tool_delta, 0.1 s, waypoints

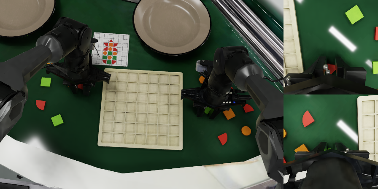R 219 850 283, -3 96 -26, -99 0 12, 18. L -122 850 344, -2 98 -19, -99 1 13, 17. Camera 865, 5 93 36, 100 -5 0

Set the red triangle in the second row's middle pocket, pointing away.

R500500500500500501499 L491501500499500500499
